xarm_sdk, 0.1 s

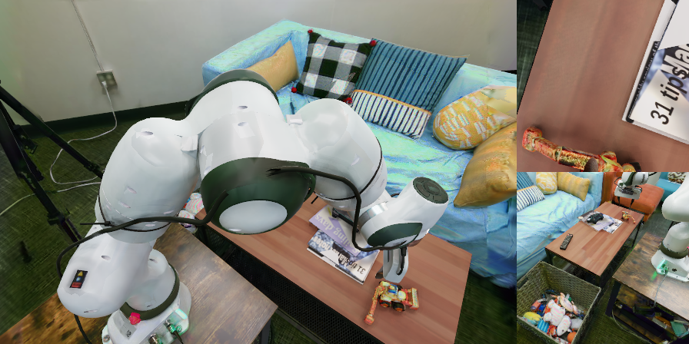R 457 -402 622, 0 -2 -100, 93 36 0, 85. Camera -38 -350 1382, 53 43 -73, 63 -78 0
arm.set_servo_cartesian([457.3, -401.9, 621.6, -179.7, 1.3, 111.4])
arm.set_gripper_position(838)

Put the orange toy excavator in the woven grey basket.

arm.set_servo_cartesian([455.0, -458.0, 610.8, -180.2, -0.4, 112.3])
arm.set_gripper_position(850)
